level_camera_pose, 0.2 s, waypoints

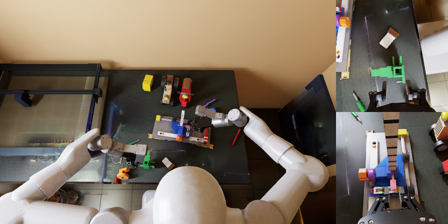R 131 1105 434, -74 66 12, 17 1 99, 18. L -143 1060 245, 52 85 -4, -8 0 -100, 36. Camera 1191, 0 91 42, 100 0 0
R533776358426566512517501599018 L464765311552585496492500400036

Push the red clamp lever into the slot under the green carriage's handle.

L464766310550587497493500400037
